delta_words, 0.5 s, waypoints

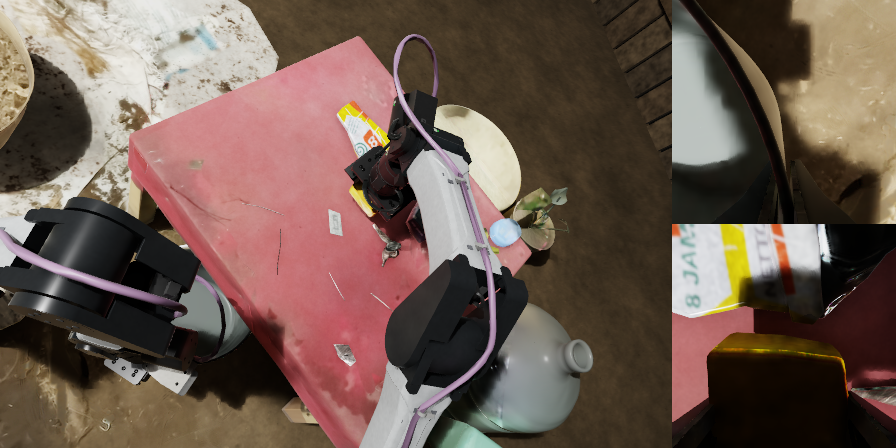R 363 650 361, 23 96 19, 69 -2 -73, 61. L 53 877 86, 34 94 -6, -49 13 -86, 5. Camera 698, 38 85 37, 91 -41 0

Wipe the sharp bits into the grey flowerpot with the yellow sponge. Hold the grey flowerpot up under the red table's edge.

R right 0 tipaway 0 close 10 L left 3 down 3 away 1 tipleft 1 close 5
